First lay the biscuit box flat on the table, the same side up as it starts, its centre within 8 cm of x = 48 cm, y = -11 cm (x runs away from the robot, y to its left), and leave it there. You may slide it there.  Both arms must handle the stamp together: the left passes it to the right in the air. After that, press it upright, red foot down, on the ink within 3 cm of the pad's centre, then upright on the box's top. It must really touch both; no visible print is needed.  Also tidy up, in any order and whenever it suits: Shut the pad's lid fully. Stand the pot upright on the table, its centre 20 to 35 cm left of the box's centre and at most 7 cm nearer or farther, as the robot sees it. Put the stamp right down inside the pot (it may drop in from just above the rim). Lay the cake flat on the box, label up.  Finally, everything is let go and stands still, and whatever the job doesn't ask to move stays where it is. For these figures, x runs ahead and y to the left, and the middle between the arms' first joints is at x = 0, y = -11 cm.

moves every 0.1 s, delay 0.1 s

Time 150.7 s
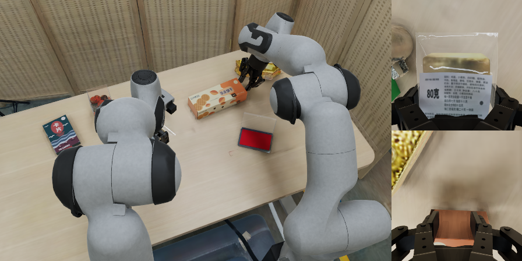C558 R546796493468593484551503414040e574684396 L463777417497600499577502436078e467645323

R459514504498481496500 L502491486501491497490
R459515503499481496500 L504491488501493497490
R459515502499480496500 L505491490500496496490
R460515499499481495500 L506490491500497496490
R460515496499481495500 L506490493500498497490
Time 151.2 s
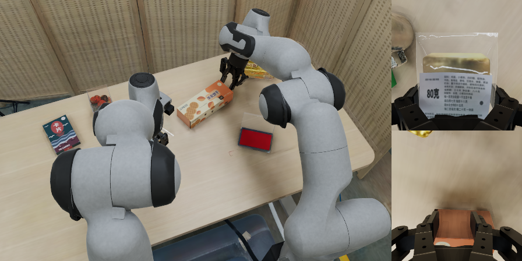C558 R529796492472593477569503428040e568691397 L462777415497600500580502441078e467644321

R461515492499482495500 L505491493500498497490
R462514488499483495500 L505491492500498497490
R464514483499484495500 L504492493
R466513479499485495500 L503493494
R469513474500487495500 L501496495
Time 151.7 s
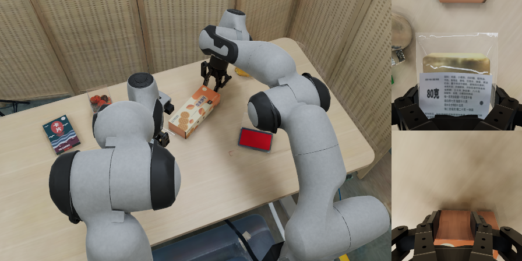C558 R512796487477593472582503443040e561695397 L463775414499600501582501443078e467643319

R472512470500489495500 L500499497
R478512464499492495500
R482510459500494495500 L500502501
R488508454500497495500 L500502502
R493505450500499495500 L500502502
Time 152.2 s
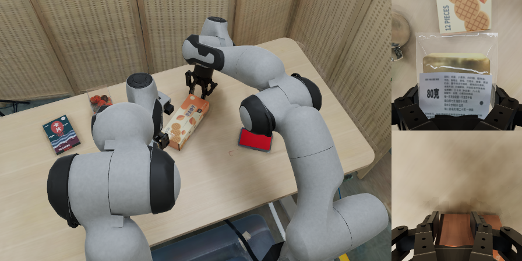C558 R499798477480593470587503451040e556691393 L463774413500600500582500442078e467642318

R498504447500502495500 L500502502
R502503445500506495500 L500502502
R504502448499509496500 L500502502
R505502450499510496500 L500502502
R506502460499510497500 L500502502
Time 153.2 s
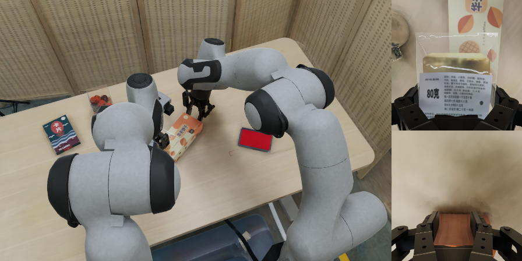C558 R499797454480594472583501444040e556671382 L463775413500600500582500442078e467643318

R515475504499503498500 L500500503
R513470500498503498500 L500499503
R509470496498502497500 L500499502
R506472494498502497500
R505476494498502496500
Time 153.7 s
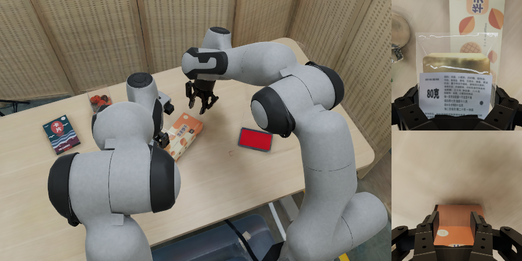C558 R501785457478594473582503443040e559666380 L463775414500600500582500442078e467643319

R506486494498502496500
R507490494498502496500
R508493495498502496500
R508494495498502496500
R507494496498502495500
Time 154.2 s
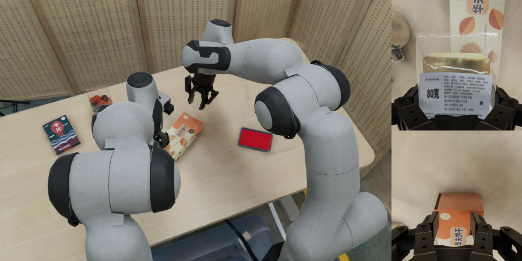C558 R501778456477594473582504443040e560662377 L463775414500600500582500442078e467643319

R507493496498502495500
R507493496498502495500
R508493497498502495500
R508495497498502495500
R508498498498502495500
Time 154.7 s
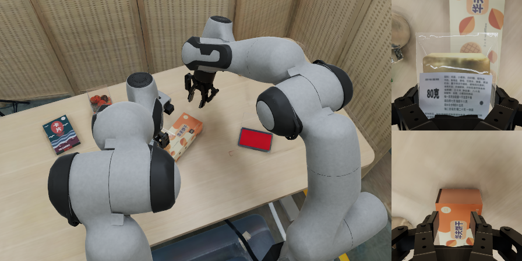C558 R501774456477593473582504443040e561661376 L463775414500600500582500442078e467643319

R508501498498502495500
R508503498498502495500
R508504498498502495500
R508504498498502495500
R507504499499501496500
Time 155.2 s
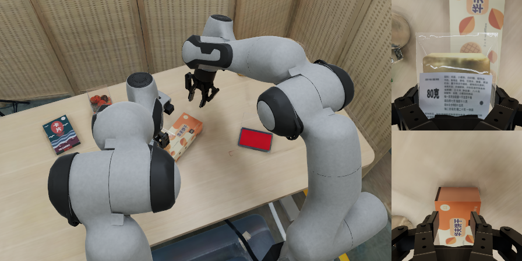C558 R502774455478593472582502442040e561660376 L463775414500600500582500442078e467643319

R504503500500501497500
R501502501
R499502500
R499502500
R499502501
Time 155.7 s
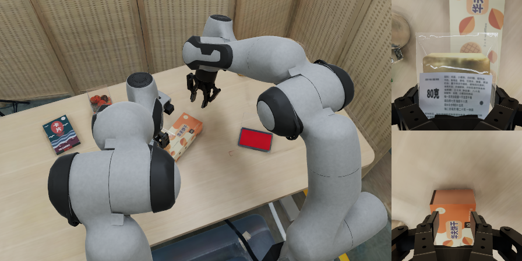C558 R503774455480594472581500441040e561660376 L463775414500600500582500442078e467643319

hold
hold
hold
hold
hold
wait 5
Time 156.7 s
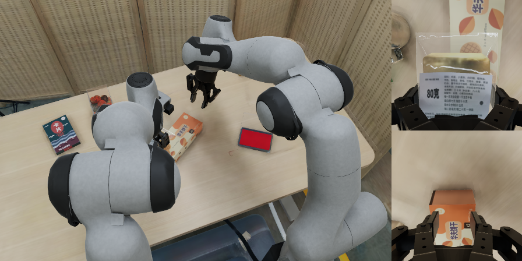C558 R503775455480594472581500441040e561661376 L464775414500600500581500442078e467643319

R499499501
R499499501
R499499501
R499499501
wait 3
L505503502
L510505504
L519510508
L527515512
L530518515500498500490
L529519518
L519515517
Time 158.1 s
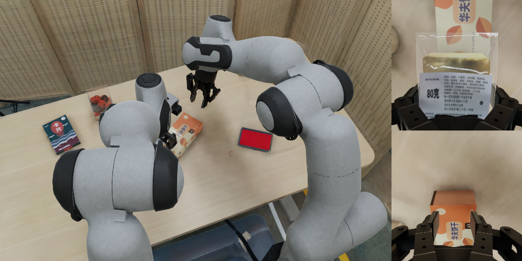C558 R503775455480594472581500441040e561661376 L473778415500600498581499442078e469644322

L514514517502498501490
L511513515502497501490
L508511513502498501490
L507512512
L505513511
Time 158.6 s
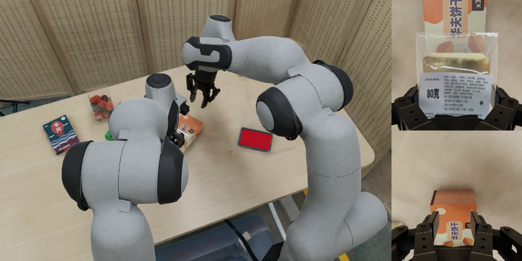C558 R503775455480594472581500441040e561661376 L476782417500600498582499442078e470647325

L504512510
L503513509
L502513509
L502510509
L502510509
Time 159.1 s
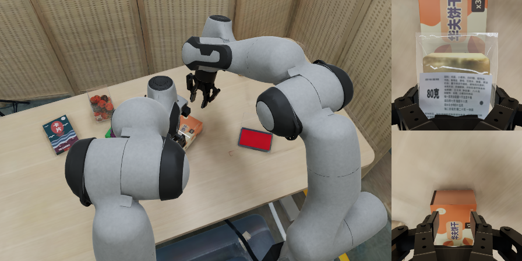C558 R503775455480594472581500441040e561661376 L477785417500600498582499442078e470648328

L502510509
L502508509
L502506509
L502505509
L502504509
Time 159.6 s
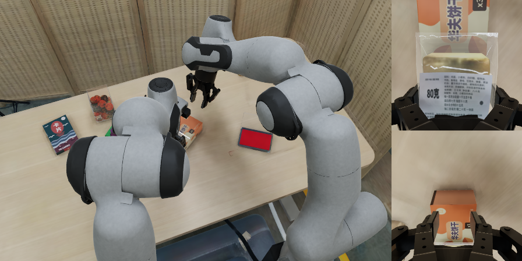C558 R503775455480594472581500441040e561661376 L477787418500600499582499443078e471649329

L501503507
L501503505
L499502502501500500514
L498500501500500500507
L498499499500500500507
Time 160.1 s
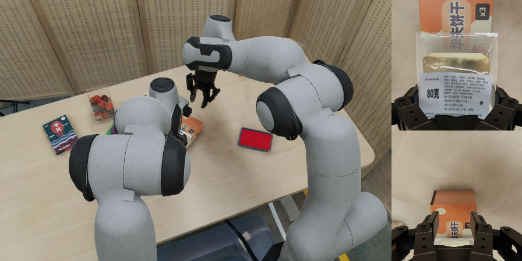C558 R503775455480594472581500442040e561661376 L478788419500600500582500443080e471650330

L498498499
L498499499
L498499498
L498499498
L498499498
L498499498
L498499498
L498499498
L499499498
L499499498
L499499498
L500499498
L500499498
L500499498
L500499498
L500499498
L500499498
L500499498
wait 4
L500492499
L501486499
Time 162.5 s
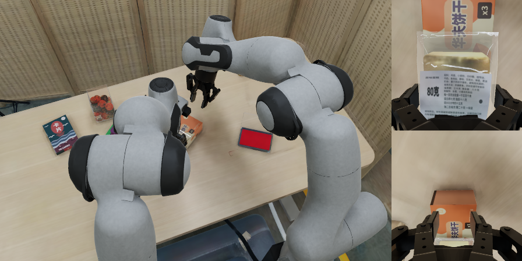C558 R503775455480594472581500442040e561661376 L477787419500600500582500443084e471649329

L501468500
L501452500
L496443498501500500480
L491440497501501500480
L480454492502507496481
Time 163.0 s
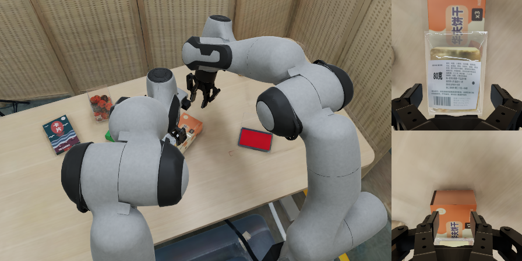C558 R503775455480594472581500442040e561661376 L476772419500600499582499443069e469644321

L470470487503513491500
L462488482504515488500
L459500478504516486500
L459504477504516486500
L462504479505515486500
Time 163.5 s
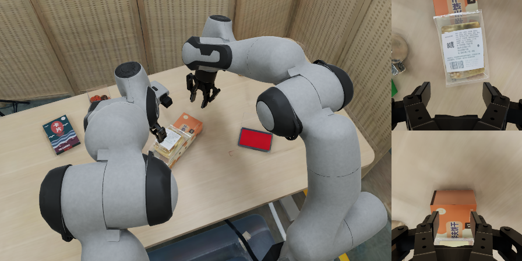C558 R503775455480594472581500442040e561661376 L462764412513599501568492427065e465640311

L464501481505515486500
L465499482505515486500
L464498483505516486500
L464497484505516486500
L463498485505516486500
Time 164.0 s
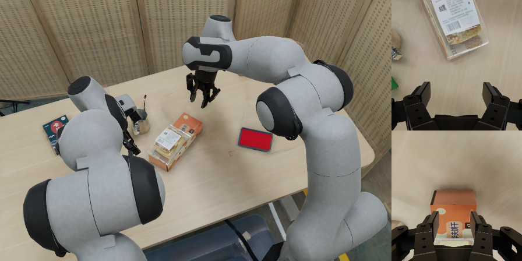C558 R503775455480594472581500442040e561661376 L446765402530595501548486413065e460639308

L463497488505515486500
L462497491505515486500
L460498494505515486500
L459502496505515486500
L457505498504516486500
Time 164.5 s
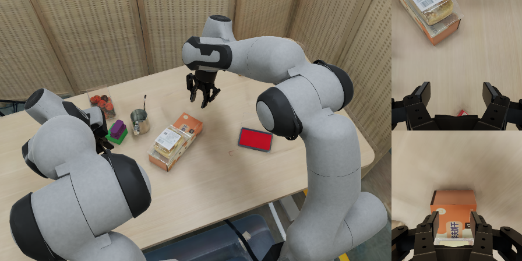C558 R503775455480594472581500442040e561661376 L431762391545589497525485404065e454640308

L456508499504516485500
L455509499504516485500
L454514500504517485500
L454518500504518485500
L460527502504519485500
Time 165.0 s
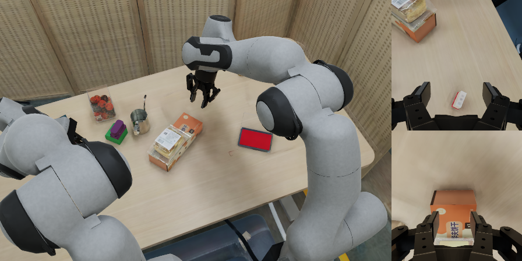C558 R503775455480594472581500442040e561661376 L416762384560580491500489401065e445645316

L465535503503520485500
L474540506502519487500
L481542508501517489500
L487533511500512493500
L491529511500510495500
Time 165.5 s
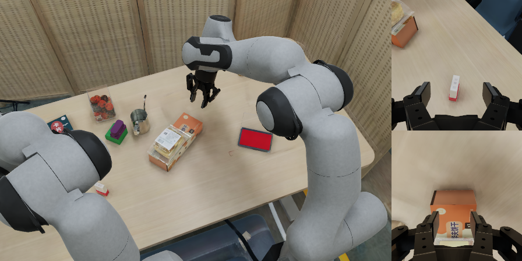C558 R503775455480594472581500442040e561661376 L409772381569569481478496402065e435655326

L492523510500509496500
L493518509500507497500
L492517508500507497500
L492518507500506498500
L492518507500506498500
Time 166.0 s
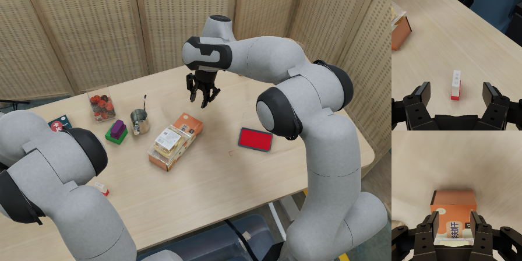C558 R503775455480594472581500442040e561661376 L409777382571566477471498404065e431661331

L493518507500505498500
L493519507500505498500
L493517507499504498500
L493516506499504499500
L493516506499505499500
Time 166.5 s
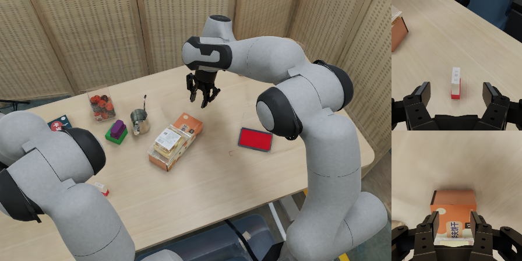C558 R503775455480594472581500442040e561661376 L409779382572565475468500405065e430663333

L493514507499504499500
L494512507499503499500
L494511507
L493511507
L494510506
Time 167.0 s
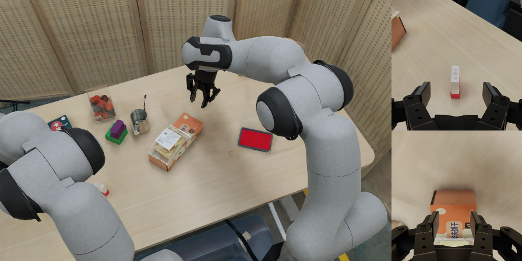C558 R503775455480594472581500442040e561661376 L409780382572564474466500406065e429665334

L494510506
L494510506
L495507505
L497504504
L498500502
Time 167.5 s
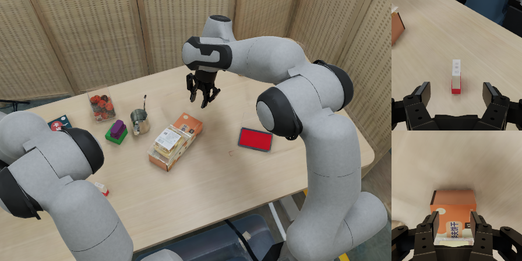C558 R503775455480594472581500442040e561660376 L407784384572564472465500407065e427668336

L500497500
L500496499
L501497499
L501497498
L502497498
L502497499
L502497499
L502498499
L502498498
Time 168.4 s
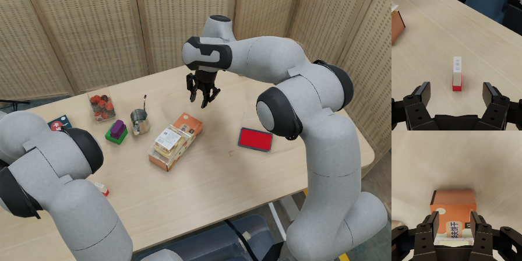C558 R503775455480594472581500442040e561660376 L406783384572564472464500407065e427668336

L502499498
L503500498
L503500498
L502501498
hold
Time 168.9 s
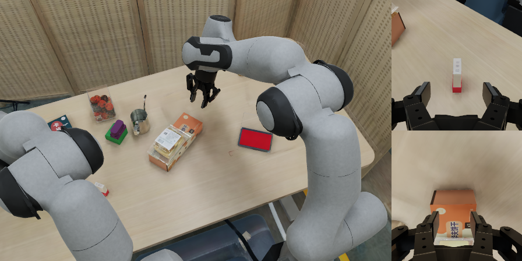C558 R503775455480594472581500442040e561660376 L407783384572563472464500407065e427668336

hold
hold
L499501501
L499501501
L500505501501500501490
L502510500500500501490
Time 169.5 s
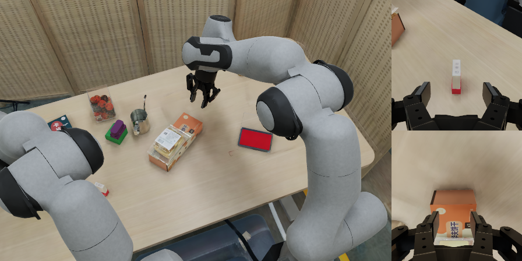C558 R503775455480594472581500442040e561660376 L407783383572564472464500407064e427668336

L507520497500499501491
L511530495
L515533494
L517533494
L512525497
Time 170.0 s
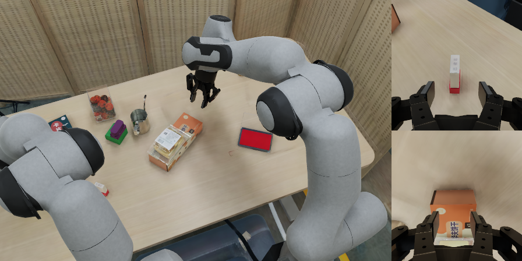C558 R503775455480594472581500442040e561660376 L411790381571565473465499406055e428668336

L511521499
L510518501
L508515503
L509514503
L509514503
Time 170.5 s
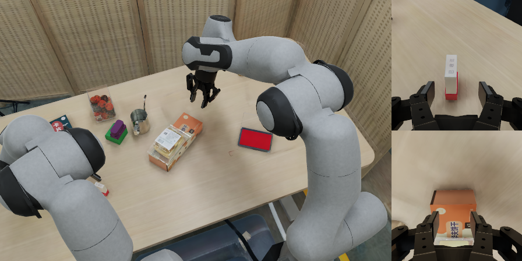C558 R503775455480594472581500442040e561660376 L414795379571565472464498407055e428668337

L508513504
L508513504
L508512504
L507511505502498498500
L507511505502498498500
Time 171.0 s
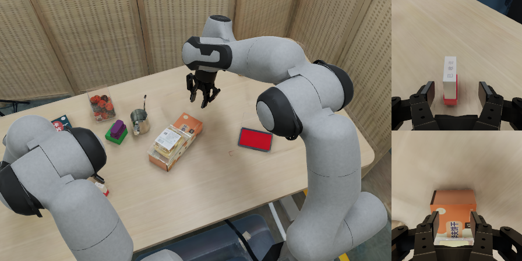C558 R503775455480594472581500442040e561660376 L417797378571565471464498407055e428668337

L507511505502498498500
L505510506502497499500
L504508507502497499500
L504507508502497498500
L504506509502497498500
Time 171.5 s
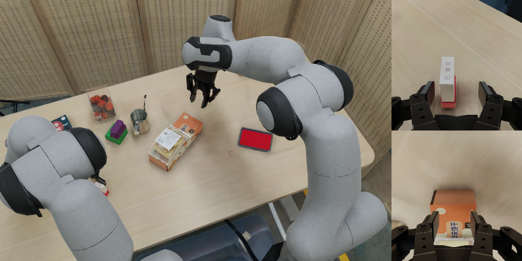C558 R503775455480594472581500442040e561660376 L418798377570565471464498407055e428668337

L503505509502497498500
L503505509502498498500
L502506506
L500506504
L499505502500499500460
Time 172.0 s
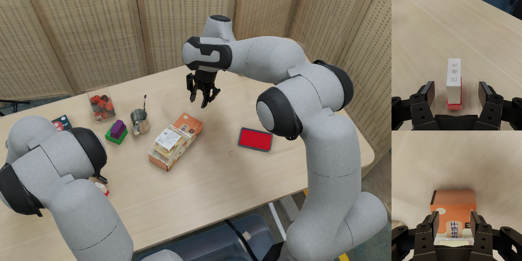C558 R503775455480594472581500442040e561660376 L419799379572564474466500406054e429669338

L497503502499500500460
L496501502499500500460
L497499503500500500461
L498498502500500500475
L499498501500500500483
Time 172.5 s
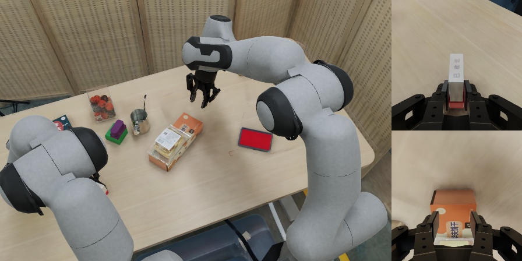C558 R503775455480594472581500442040e561660376 L418800379572565474466500406017e429669338

L500498500499500500483
L501498499499500499483
L501498499
hold
hold
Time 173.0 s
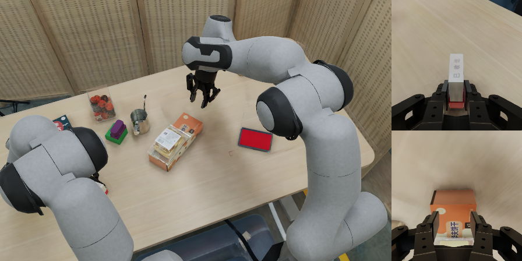C558 R503775455480594472581500442040e561660376 L418800379572564474466500406017e429670338

hold
hold
L500493500
L500487500
L500473500
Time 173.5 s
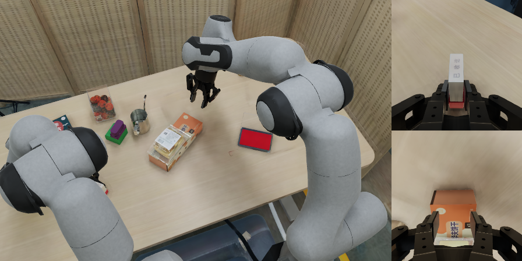C558 R503775455480594472581500442040e561660376 L418799379573563473466500406017e429669338

L500459500
L500455499
L500448498
L500446495
L501452492500501503490
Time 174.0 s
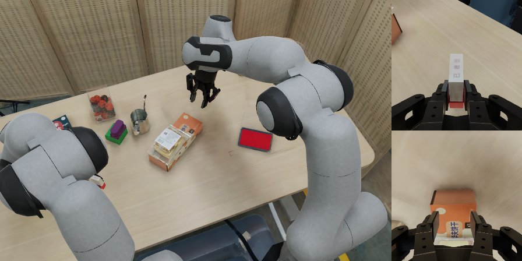C558 R503775455480594472581500442040e561660376 L418786382574562475467501406017e431664335

L504452490499501503490
L506452489499501503490
L508458487498501503490
L518464489498498504490
L529469491498494504490
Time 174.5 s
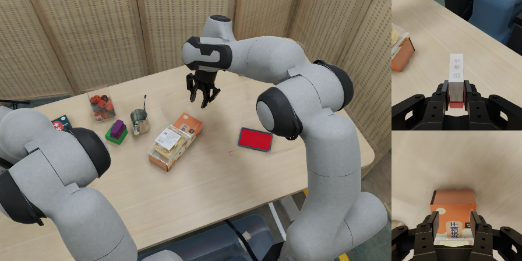C558 R503775455480594472581500442040e561660375 L419768383574563476468501405017e436656328

R499494494500502500500 L542478493498491503490
R499487487500504500500 L552485497499488502490
R498477478500508500500 L556492500500486503490
R497468470500511499500 L557495501501486503490
R497463465501513499500 L556496501501485503490
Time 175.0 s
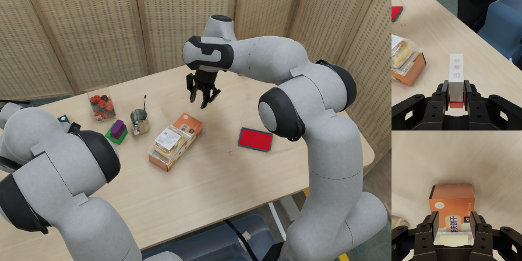C558 R502770451478593472579500438040e562656371 L433764386577562484480500402017e442650323

R497461462501514498500 L554495500501485503490
R497462462502515498500 L553494499500485503490
R498464462502515498500 L552494499500485504490
R498467462502515499500 L552494499500485504490
R498469462502515499500 L552494499500485504490
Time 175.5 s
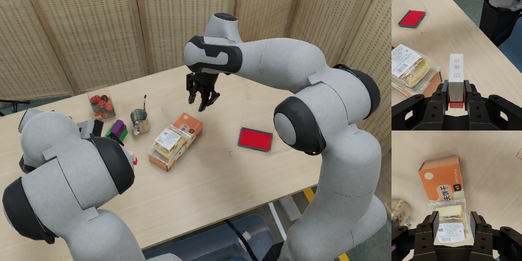C558 R501754436474593475567499426040e568645356 L454763392579562499498500400017e450644316

R498471461502515499500 L552494498500485504490
R497473459502516499500 L551495497500485504490
R497475457502516499505 L549496497500485504490
R497477456502516499505 L548496496499485504490
R497480457502515499505 L544497495499486504490
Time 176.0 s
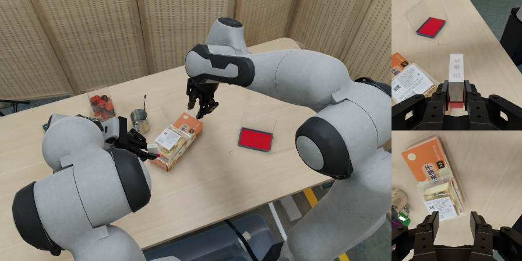C558 R500746423472594479555498417044e573639342 L471761396578561511514500401017e457640310

R497483458502514500500 L540497494499487504490
R498489471502511500500 L525498491500491504490
R499492475502510500500 L520499490500492504490
R499493479502510500500 L516499491499492504490
R498495485502508500500 L511500490499493504490
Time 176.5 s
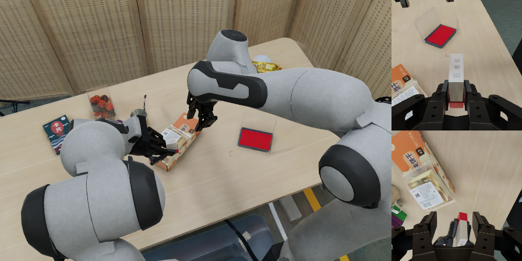C558 R499741410470594483545498411045e579636329 L483760399577561519524499403017e461638306

R496495485502507500500 L513500490499494504490
R496495486501507500500 L512500490500494504490
R495495489501506500500 L510500489500495504490
R496495490502506500500 L509500488499495505490
R496495491502506500500 L507500488499495505490
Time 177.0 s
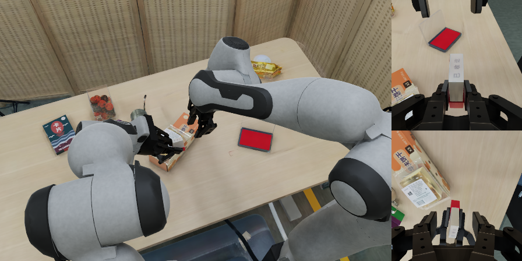C558 R499740405469594484541498409045e582635324 L488760400576561522529499404017e463638304

R496496492502506500500 L506500489499495504490
R496495491502506501500 L506500488500496504490
R495495491502505501500 L506501488500496504490
R496495494502505501500 L504501488500496504490
R496495494502504500500 L503501488500496504490
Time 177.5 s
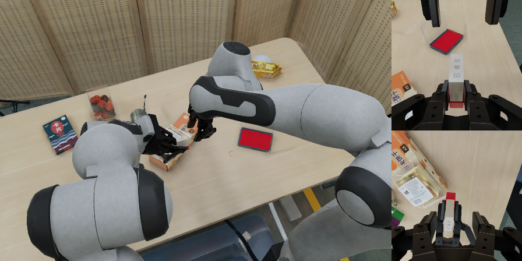C558 R499740401469594485538498407045e583635321 L491759401575561524531499405017e464637303

R496495495501505500500 L503501487499496505490
R496496496501504500500 L501501487499497505490
R496496498501504500500 L500501487499497504490
R496497499502503500500 L499501487500497504490
R495497500502503501500 L498501487500497504490
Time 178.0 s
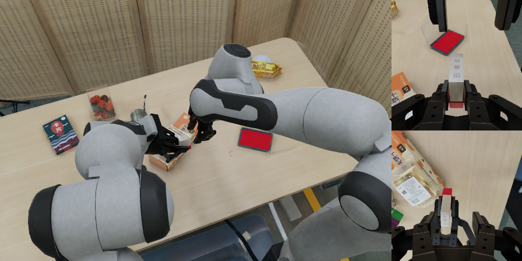C558 R499740400469594486536498407045e584635320 L492759401575562525533499406017e465637303

R495496500502503501500 L498501486500498504490
R495496500502503501500 L498501486500498504490
R496496500 L499500487500498504490
R498497500 L499499490
L500498494
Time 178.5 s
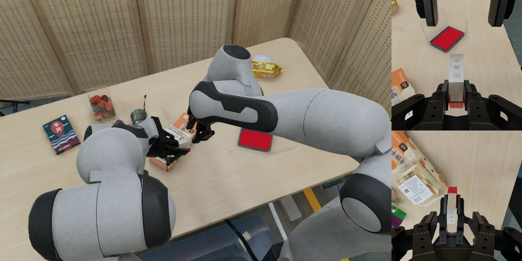C558 R498739400468594488534500406045e584635319 L492760398572564526534500406017e466637300

hold
hold
L499502503
L500503503
L500503503
